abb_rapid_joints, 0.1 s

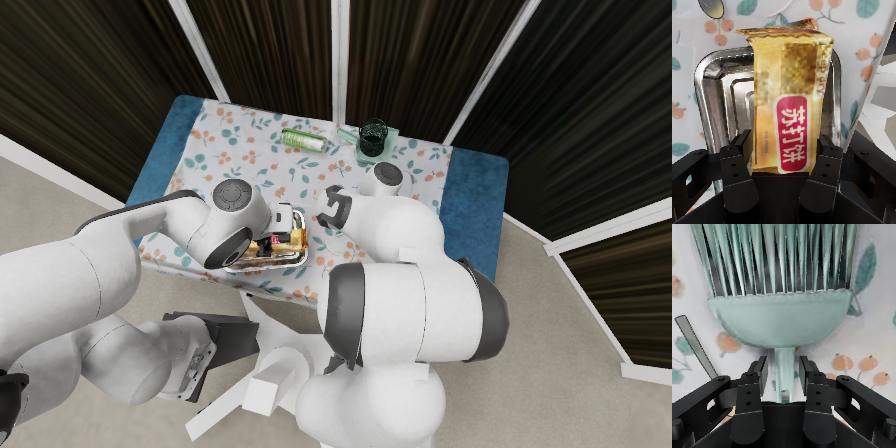R joints -4 20 14 -139 13 153 6, 450 -141 27, -12 17 -98, -80 -60 -1, 31. L joints -18 -14 -12 -161 -5 148 5, 325 72 139, 1 -1 -100, -97 -26 -1, 54. Camera 151 -162 1025, 28 7 -96, 24 -97 0
T_ROB_R: MoveAbsJ [-4.1,20.3,14.2,-139.1,13.2,153.1,5.6], vmax, fine, tool0;
T_ROB_R: g_MoveTo 31.0;
T_ROB_L: MoveAbsJ [-18.2,-14.1,-11.7,-161.4,-5.3,148.0,4.9], vmax, fine, tool0;
T_ROB_L: g_MoveTo 53.9;

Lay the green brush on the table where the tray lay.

T_ROB_R: MoveAbsJ [-3.7,20.5,13.7,-138.9,12.6,152.7,6.2], vmax, fine, tool0;
T_ROB_R: g_MoveTo 0.4;
T_ROB_L: MoveAbsJ [-13.9,-5.4,-10.3,-162.1,-1.9,156.8,4.9], vmax, fine, tool0;
T_ROB_L: g_MoveTo 13.9;
